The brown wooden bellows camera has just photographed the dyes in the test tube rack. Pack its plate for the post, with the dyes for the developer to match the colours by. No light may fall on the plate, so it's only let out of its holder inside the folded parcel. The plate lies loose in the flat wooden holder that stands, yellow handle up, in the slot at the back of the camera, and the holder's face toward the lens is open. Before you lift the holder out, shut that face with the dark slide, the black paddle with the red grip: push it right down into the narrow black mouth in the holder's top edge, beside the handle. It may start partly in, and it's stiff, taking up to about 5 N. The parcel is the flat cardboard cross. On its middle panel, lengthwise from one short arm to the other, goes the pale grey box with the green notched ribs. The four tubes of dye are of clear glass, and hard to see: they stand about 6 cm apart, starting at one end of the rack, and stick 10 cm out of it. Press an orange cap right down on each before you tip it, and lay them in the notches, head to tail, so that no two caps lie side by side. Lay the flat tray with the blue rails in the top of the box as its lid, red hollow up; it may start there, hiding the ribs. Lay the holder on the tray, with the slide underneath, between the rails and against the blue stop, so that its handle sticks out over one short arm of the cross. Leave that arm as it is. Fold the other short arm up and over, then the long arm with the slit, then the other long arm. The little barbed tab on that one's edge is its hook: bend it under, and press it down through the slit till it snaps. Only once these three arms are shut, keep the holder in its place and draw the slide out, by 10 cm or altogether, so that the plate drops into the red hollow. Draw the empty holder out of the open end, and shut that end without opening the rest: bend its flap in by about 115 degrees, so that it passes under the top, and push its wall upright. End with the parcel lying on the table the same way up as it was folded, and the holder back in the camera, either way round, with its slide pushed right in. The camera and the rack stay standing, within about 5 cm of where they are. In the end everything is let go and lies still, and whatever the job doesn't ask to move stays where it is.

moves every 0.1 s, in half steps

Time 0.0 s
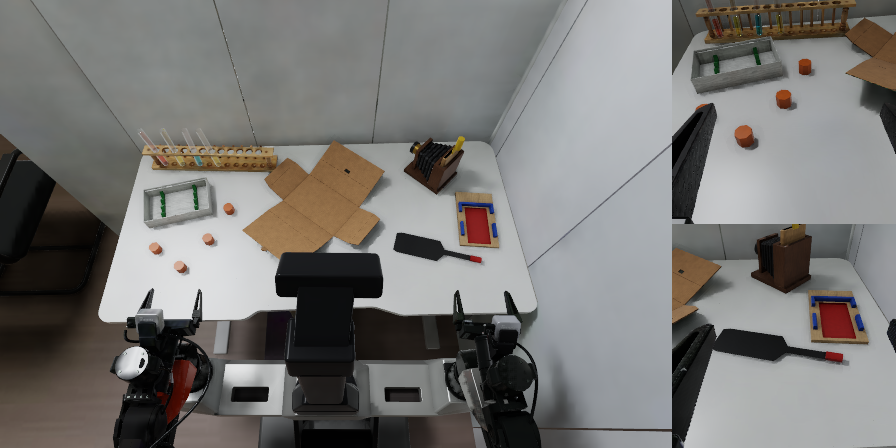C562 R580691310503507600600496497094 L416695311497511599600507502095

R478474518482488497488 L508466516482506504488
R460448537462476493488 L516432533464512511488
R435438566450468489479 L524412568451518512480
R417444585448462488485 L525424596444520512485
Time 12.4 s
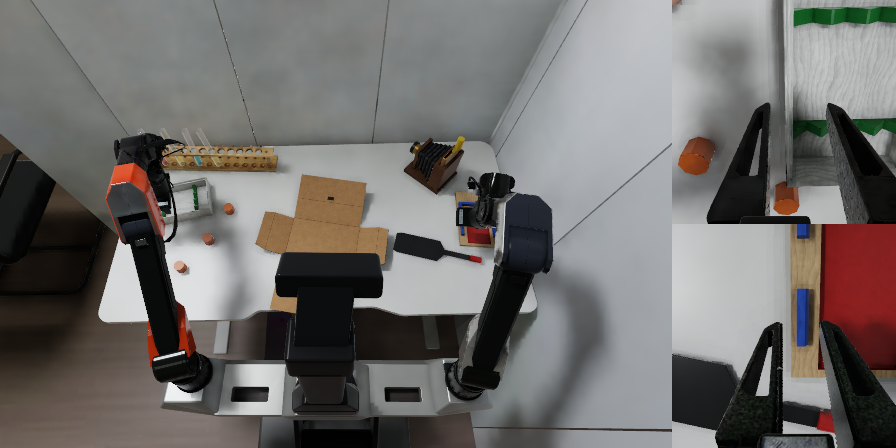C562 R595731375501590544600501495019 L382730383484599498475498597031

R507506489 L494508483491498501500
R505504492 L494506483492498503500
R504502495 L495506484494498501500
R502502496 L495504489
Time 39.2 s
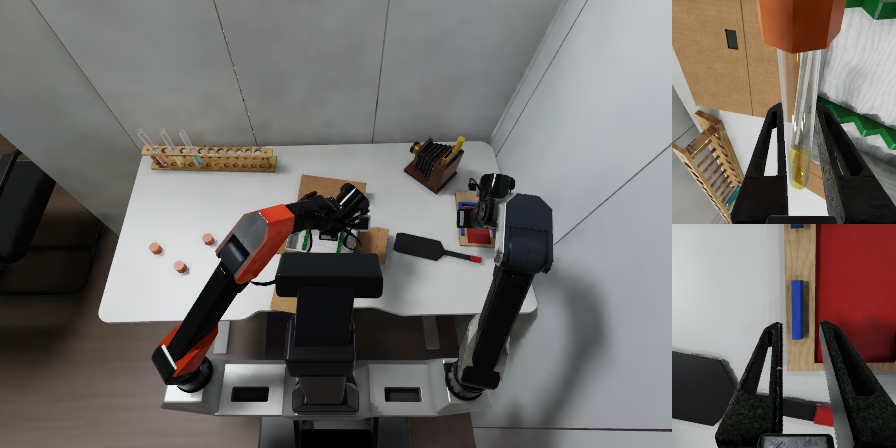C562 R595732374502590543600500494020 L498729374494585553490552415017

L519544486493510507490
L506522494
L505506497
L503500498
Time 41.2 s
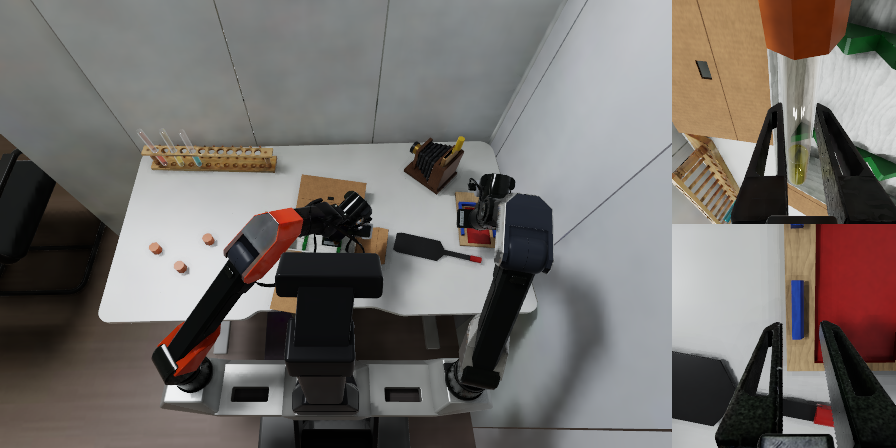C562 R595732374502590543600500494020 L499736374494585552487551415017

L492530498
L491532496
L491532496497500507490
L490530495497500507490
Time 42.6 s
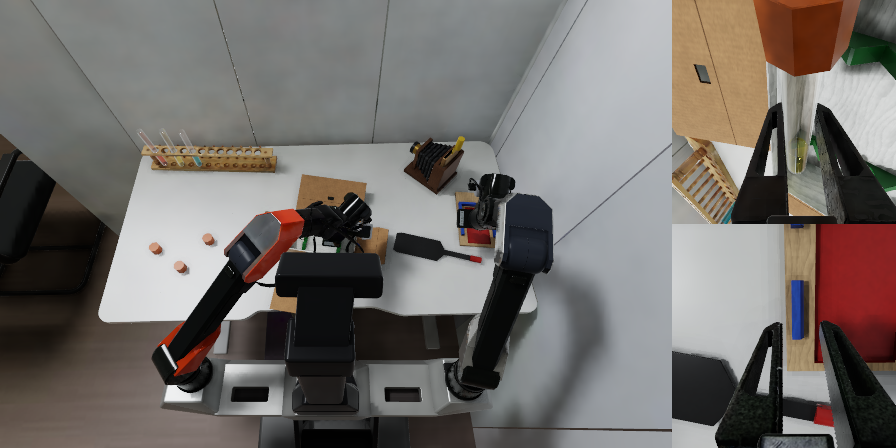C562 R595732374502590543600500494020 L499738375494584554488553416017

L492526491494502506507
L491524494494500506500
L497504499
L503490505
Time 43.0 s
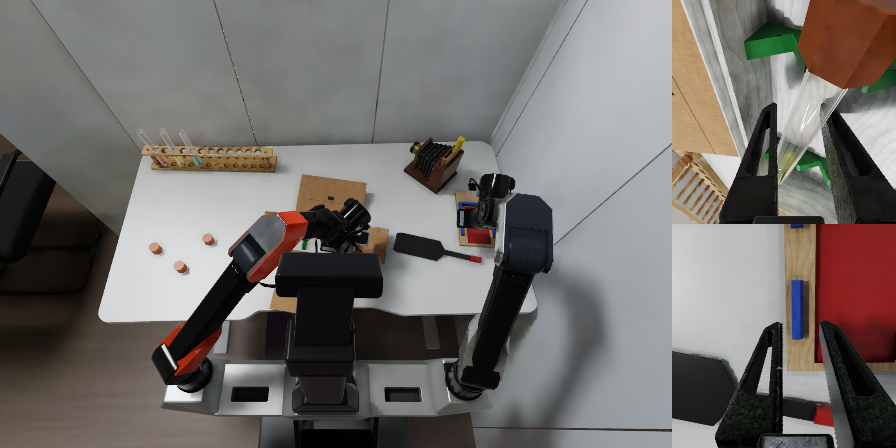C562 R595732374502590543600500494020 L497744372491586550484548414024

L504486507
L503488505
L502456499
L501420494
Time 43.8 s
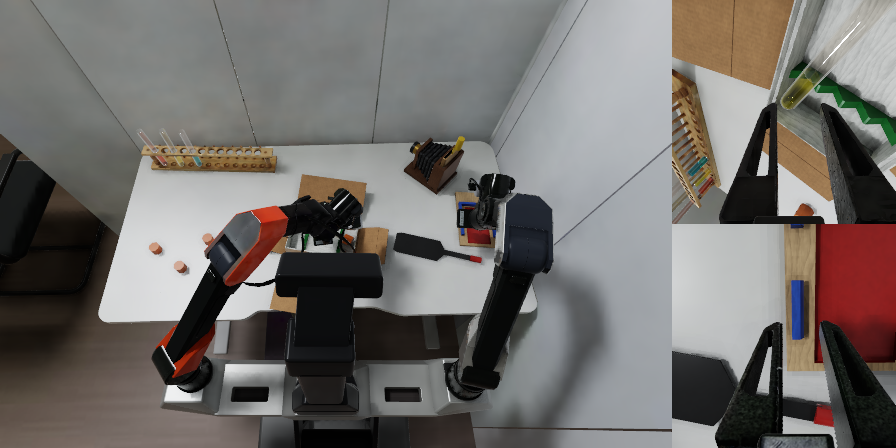C562 R595732374502590543600500494020 L488725370488582555516557419024

L406476486522444475506
L405484484523444476506
L404490482525446475507
L407492483526446474500
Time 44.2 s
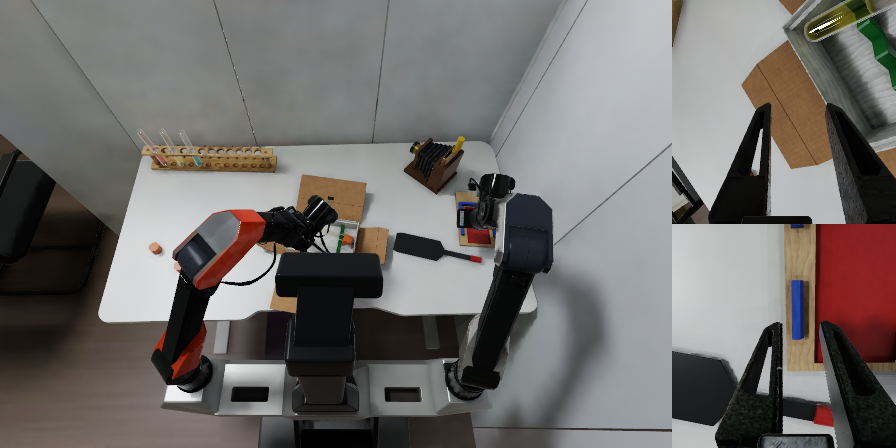C562 R595732374502590543600500494020 L471724368479576562557561445031

L404496482525446475505
L407498483525446475500
L405502484528446473500
L405506484529448475500
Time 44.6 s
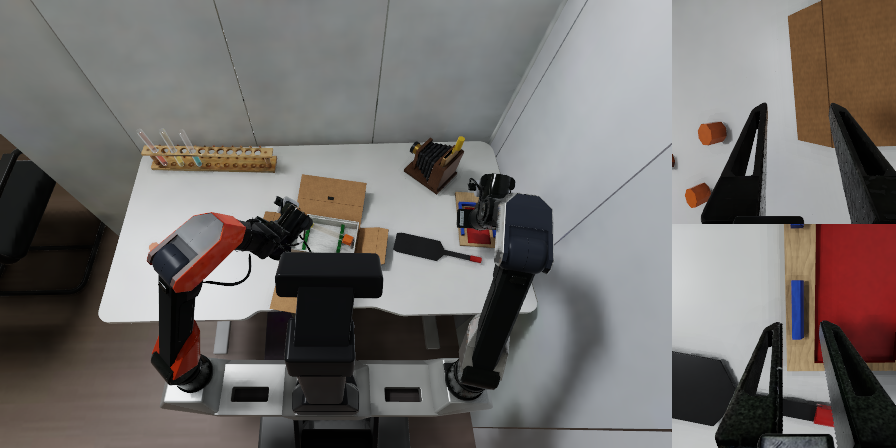C562 R595732374502590543600500494020 L453725365468569565583553484035

L404510482529448475506
L406514481531450474506
L406520481532450475506
L403528481532448475500
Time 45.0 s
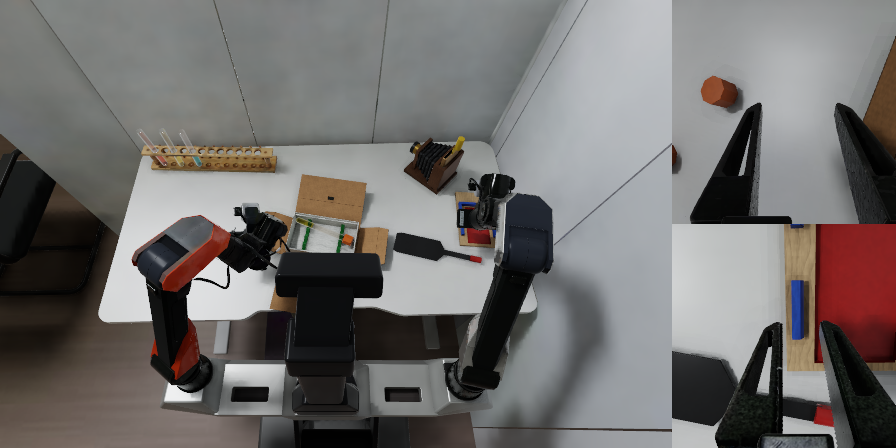C562 R595732374502590543600500494020 L435728363457561567590533528041

L403540481532450475500
L403552481533450477500
L407562476528454480505
L414564476525458484505
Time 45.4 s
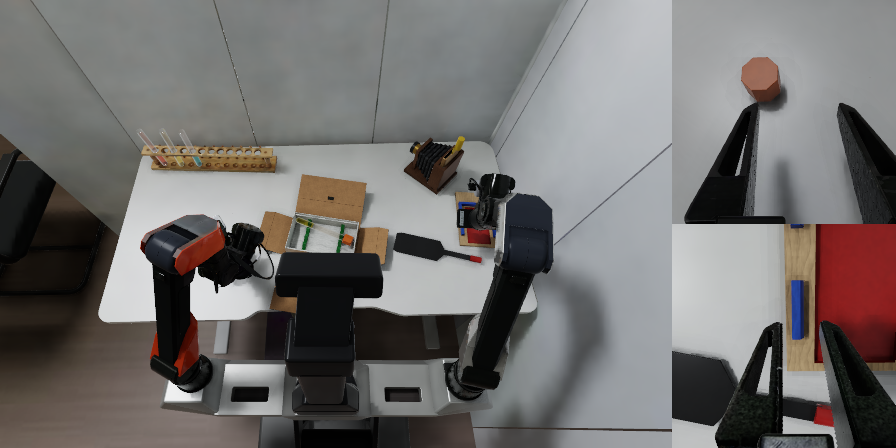C562 R595732374502590543600500494020 L418735361446552566579502562045

L445544480512474493500
L476526484497492502500
L494508494
hold
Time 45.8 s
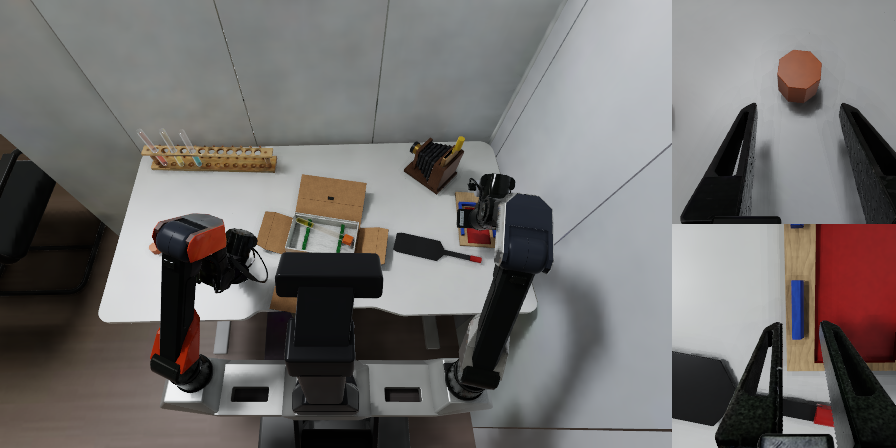C562 R595732374502590543600500494020 L413739360442552563574500567047

hold
hold
L490510511500506500500
L484518520500510500500
L477526517497508499500
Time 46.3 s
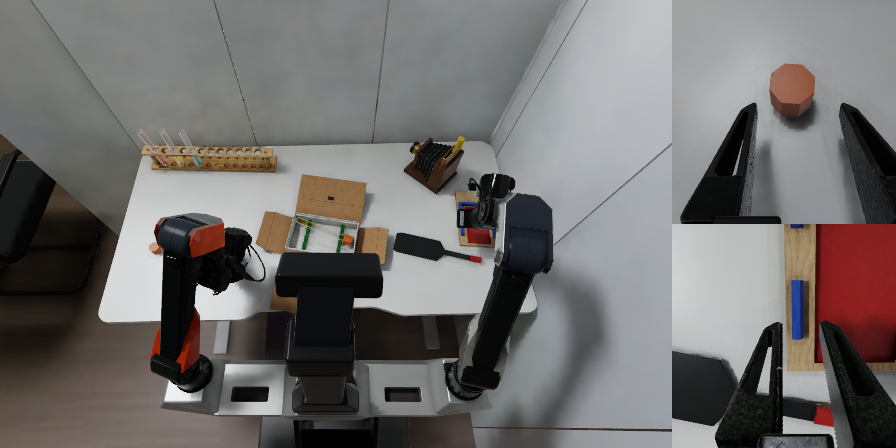C562 R595732374502590543600500494020 L412740363446551567577499563047

L484520505
L487516506498502501500
L492514510500506500500
L489516509
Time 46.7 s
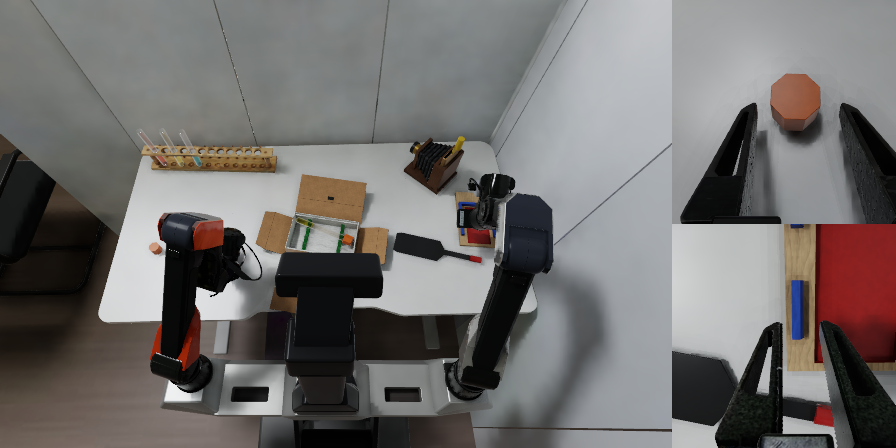C562 R595732374502590543600500494020 L410743365448551568579500561047

L489516505497504499500
L491514508497506499500
L491514508
L491512508500504500500
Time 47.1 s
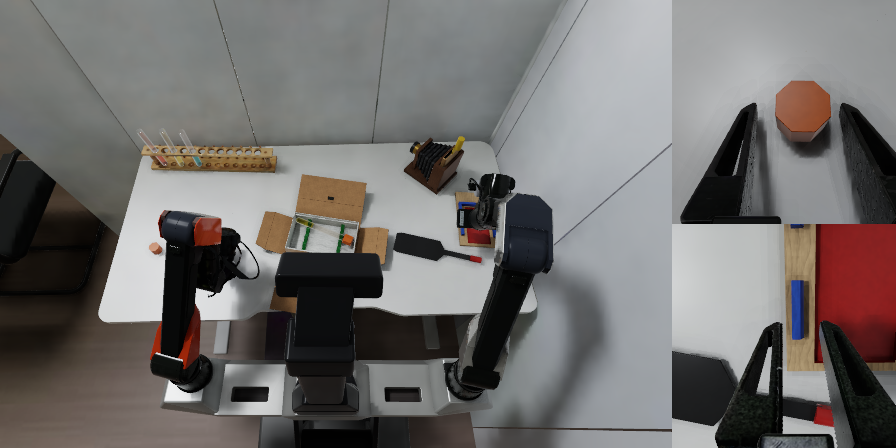C562 R595732374502590543600500494020 L408745366450552570581500558047

L496508505
L497506499
L501504497
hold
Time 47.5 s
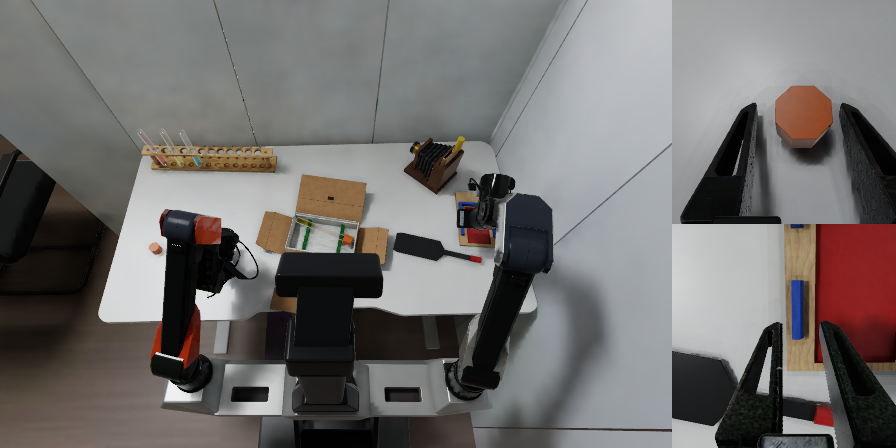C562 R595732374502590543600500494020 L408745367450551570582500558047

hold
L500502500499500498460
L500502500500500500460
L500500500500500500467
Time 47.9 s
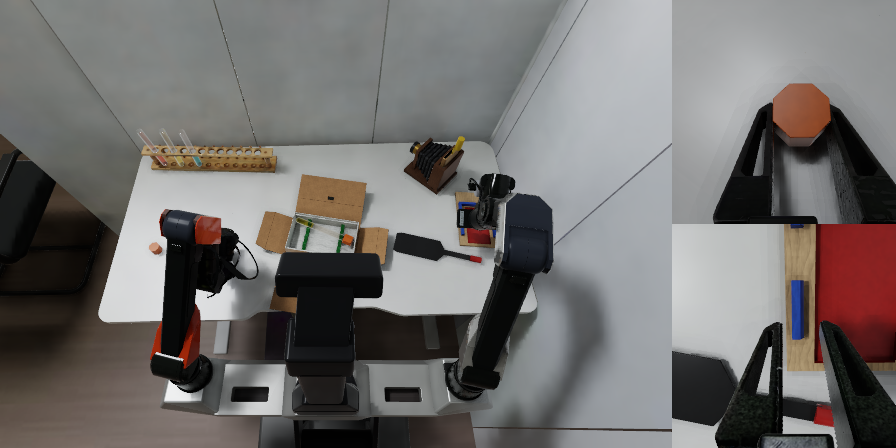C562 R595732374502590543600500494020 L408745367451552570582500558027

L500500500500500500473
L500500500500500500473
L500500500500500500473
L500464504
L502430511500502500490
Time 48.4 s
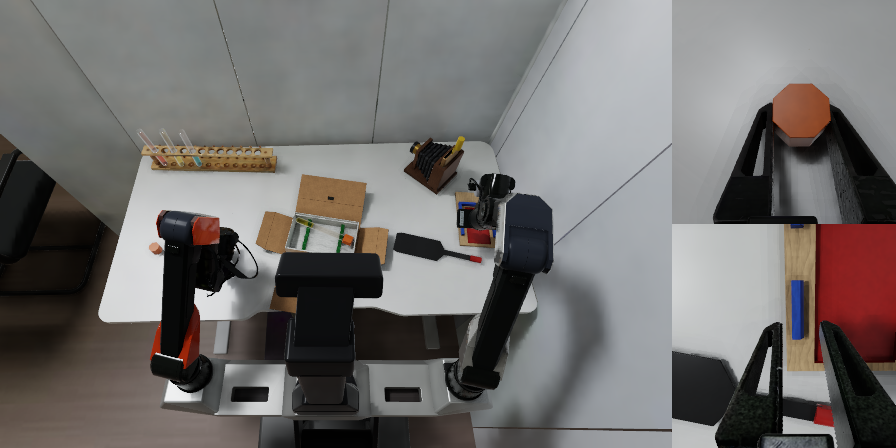C562 R595732374502590543600500494020 L407744365450554568582503557027

L504400547503508498490
L505384584507514496490
L502386605510516496490
L500394613511518498490
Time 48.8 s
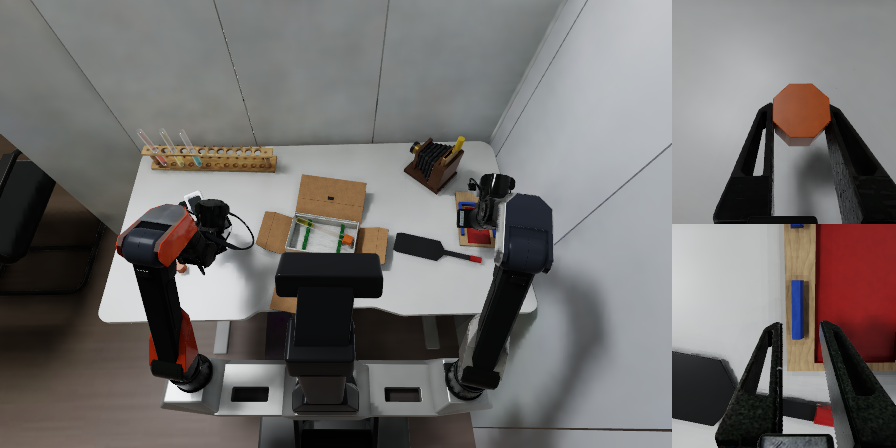C562 R595732374502590543600500494020 L409727380459556572588503548027

L499406612509520499490
L500414609507520500490
L499418607506518501490
L500418609507518503490
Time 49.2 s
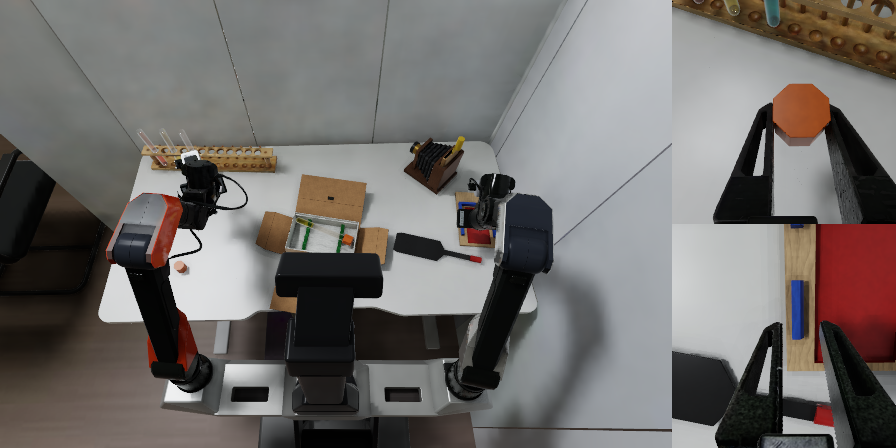C562 R595732374502590543600500494020 L410711401470554579594503534027

L500422609507520503490
L500430609505522504490
L495440598505518504490
L492450585505514504490
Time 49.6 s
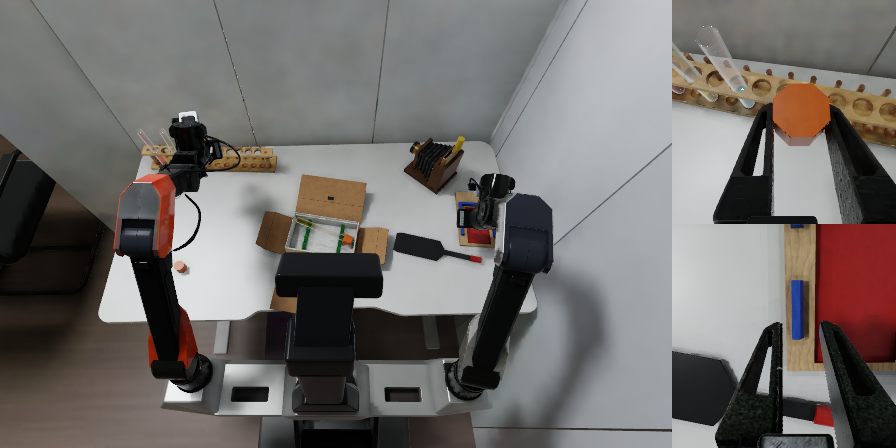C562 R595732374502590543600500494020 L411698418480550584598504521027

L488478548504508502490
L483502518
L481514500
L486510500
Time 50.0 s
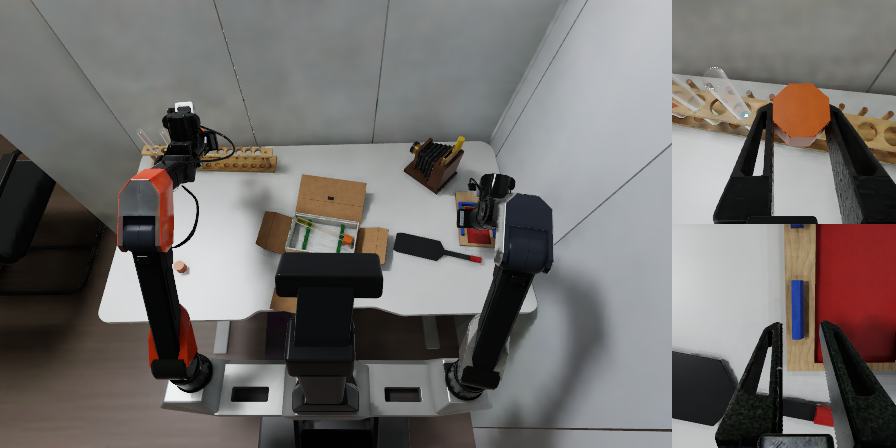C562 R595732374502590543600500494020 L408696424482549586598505518027

L491504501
hold
hold
hold
L480504510
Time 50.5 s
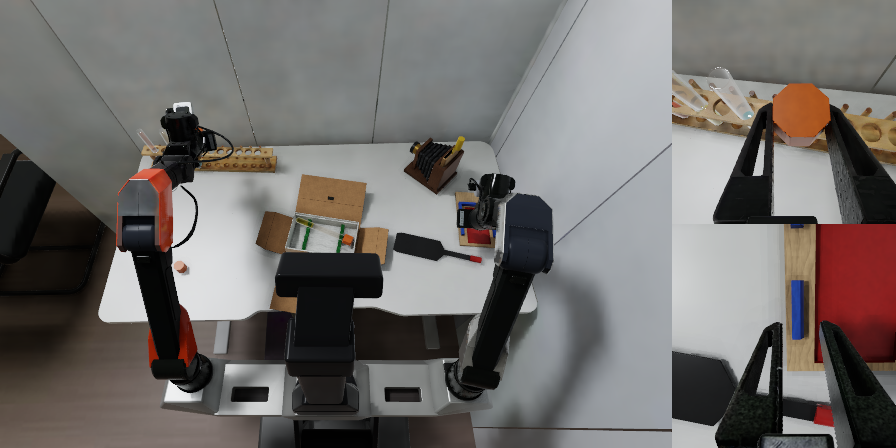C562 R595732374502590543600500494020 L407696424483549586598505517027

L458506519502500499490
L444508523
L449506520501498497490
L461506517
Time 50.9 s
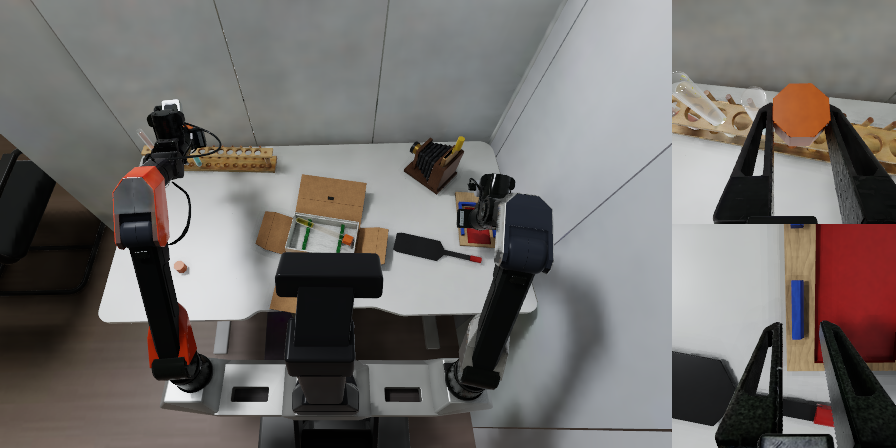C562 R595732374502590543600500494020 L399697428484548586598503517027

L476504510
L481504507
L484504508502500499490
L482502509
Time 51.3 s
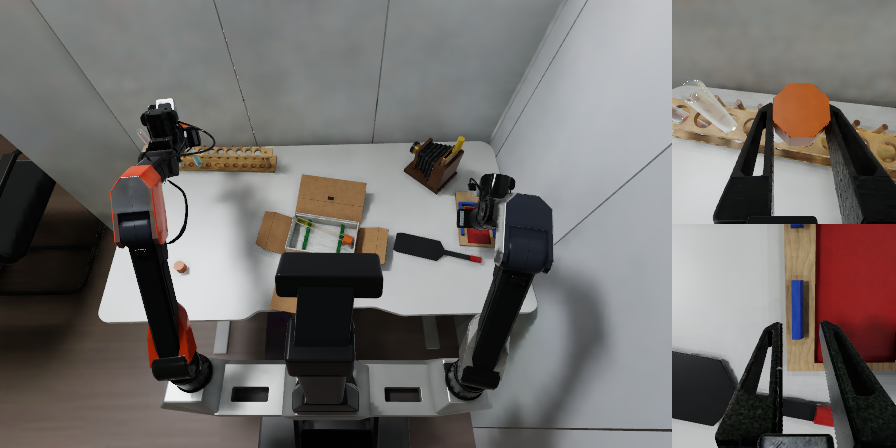C562 R595732374502590543600500494020 L395698429484548586598502517027

L484502508
L485500507
L485500507
L485502507
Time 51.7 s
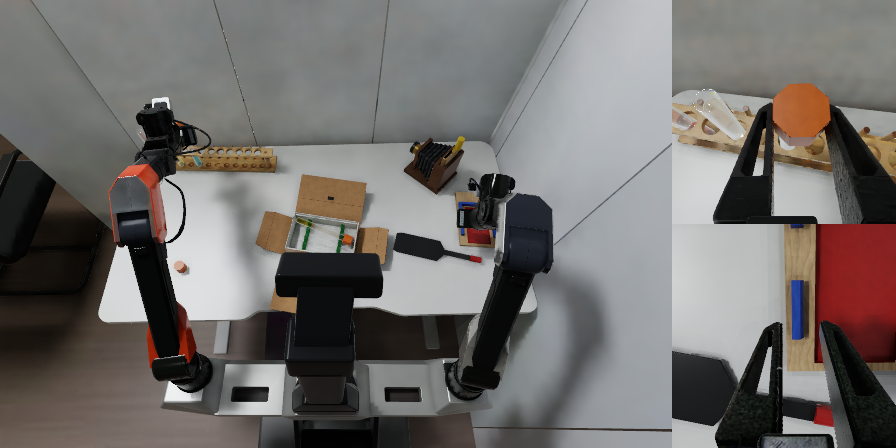C562 R595732374502590543600500494020 L392698431484548586598502518027

L489502505
L495500503
hold
hold
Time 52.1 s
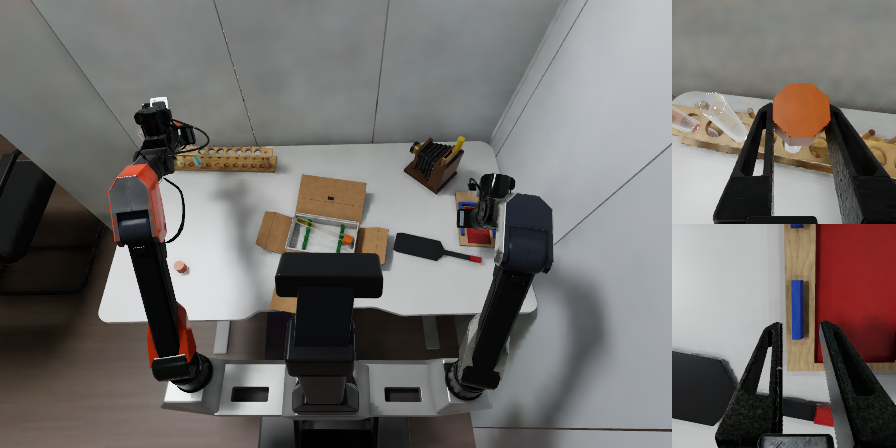C562 R595732374502590543600500494020 L391698431483548586598502518027

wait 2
L500500500
L502502499
L500508500
L500514500
L500514500
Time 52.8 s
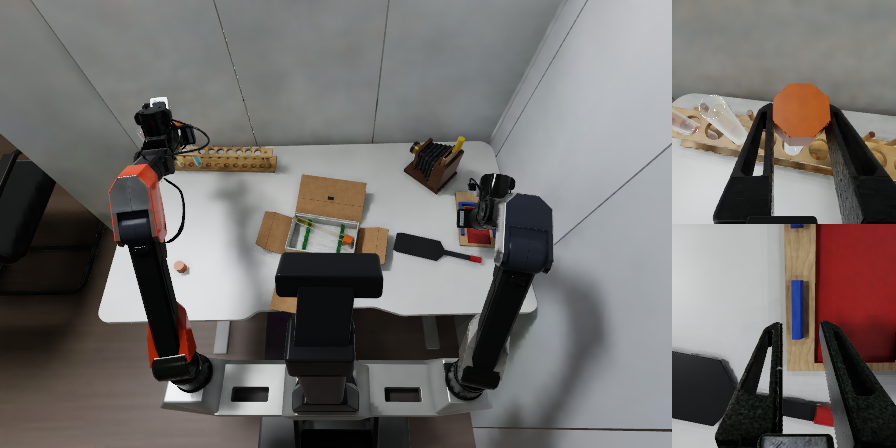C562 R595732374502590543600500494020 L391698432483547587598502518027

L500518500
L500516500
L500516500
L500516500
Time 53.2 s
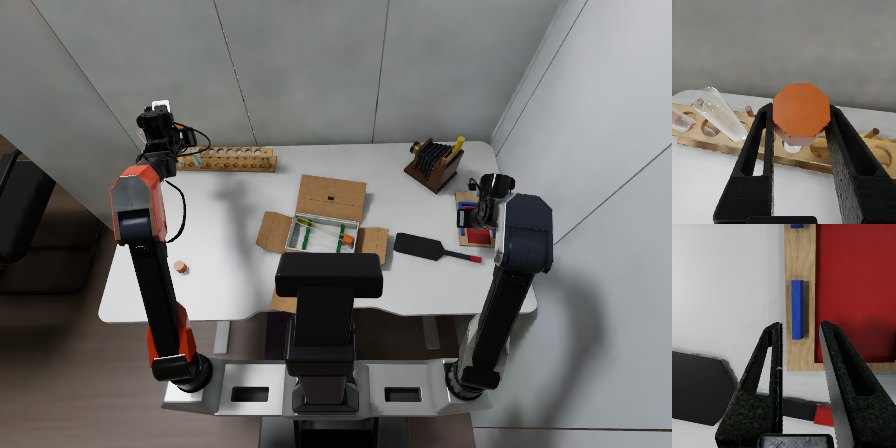C562 R595732374502590543600500494020 L391701432483547587598502518027

L500518500
L500516500
L502520499
L501526497
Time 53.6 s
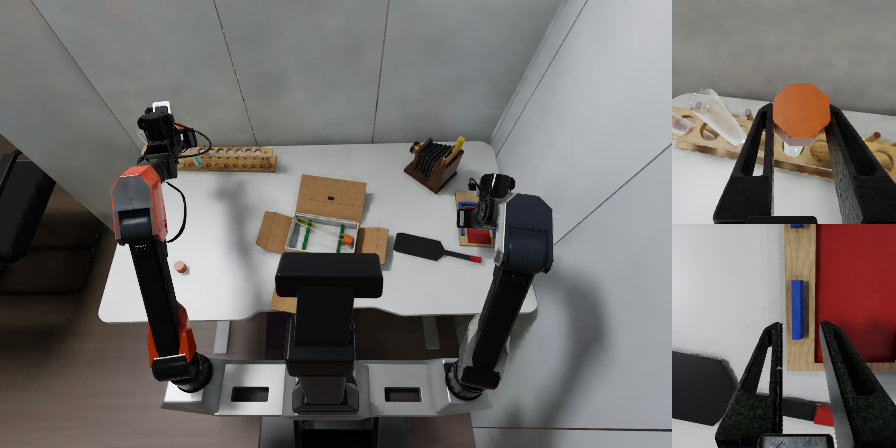C562 R595732374502590543600500494020 L391701432483545588598502518027

L501528497
L501532497
L501534497
L501532497
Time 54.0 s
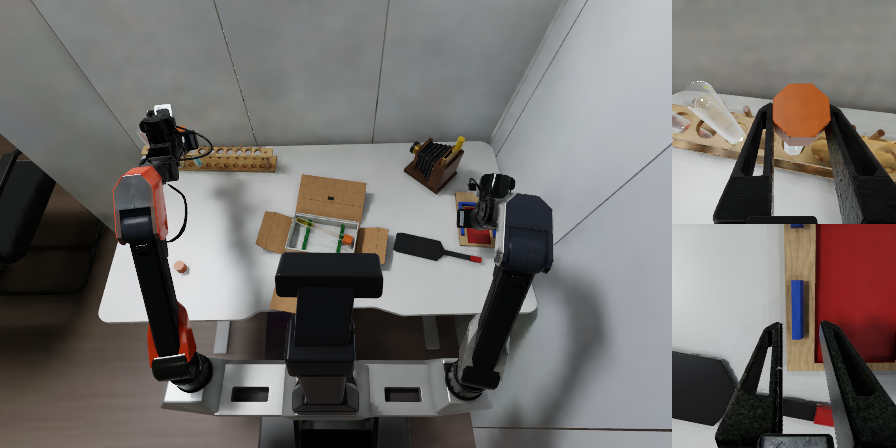C562 R595732374502590543600500494020 L391704432483545587598502518027

L501528497
L501528497
L502530496
L501536494
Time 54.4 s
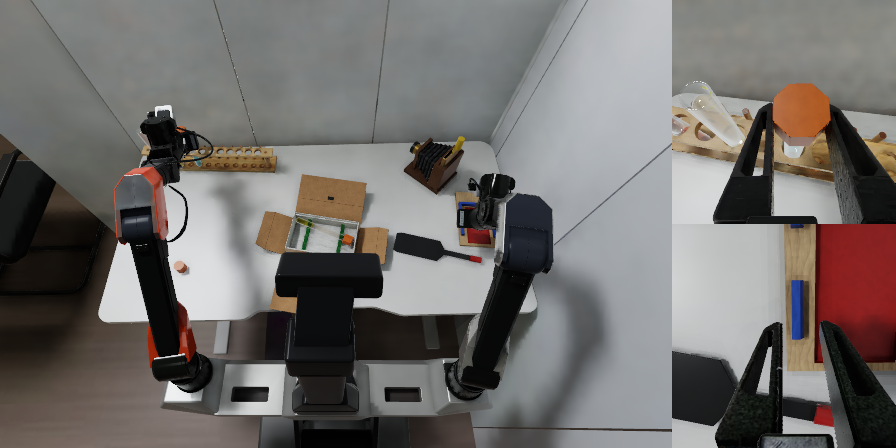C562 R595732374502590543600500494020 L391704433483544588598502518027

L501542494493500497490
L501544494493500497490
L500544493492500498490
L501544490489500497490
